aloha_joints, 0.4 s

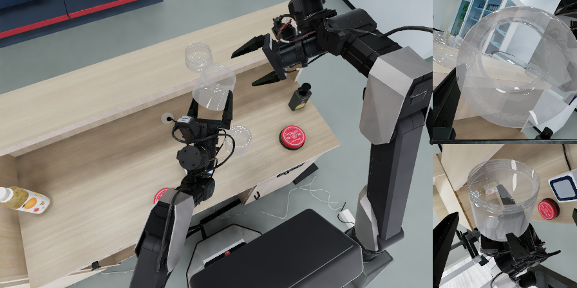R joints -3 112 -119 46 46 46, 487 -246 378, 47 67 -57, -36 -45 -82, 105. L joints -46 157 -115 -78 2 -13, 484 -141 333, 72 -55 42, -69 -57 45, 97. Camera 152 27 846, 36 -20 -91, -48 -88 0
[-0.808, 2.731, -2.011, -1.353, 0.039, -0.234, 0.91, -0.046, 1.960, -2.079, 0.811, 0.799, 0.802, 0.99]

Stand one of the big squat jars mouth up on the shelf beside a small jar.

[-0.826, 2.788, -2.123, -1.355, 0.025, -0.248, 0.52, -0.036, 1.958, -2.096, 0.841, 0.807, 0.820, 1.00]
